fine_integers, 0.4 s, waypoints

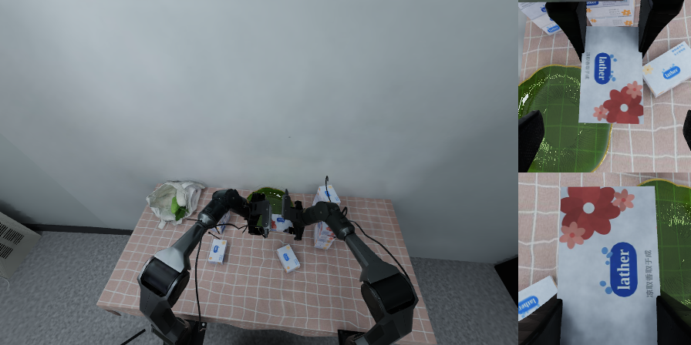R 364 -58 182, 21 46 -86, 97 -2 23, 54. L 353 28 235, 19 -57 -80, -97 2 -24, 99. Camera -43 29 962, 65 4 -76, 7 -100 1
36394,-5848,18228,-19960,-20676,-7385,5392,35322,2751,23457,18549,-20472,8410,9879

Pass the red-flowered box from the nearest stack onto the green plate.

36373,-5799,18472,-19939,-20661,-7454,1322,36143,1309,20556,18358,-20399,8357,9958
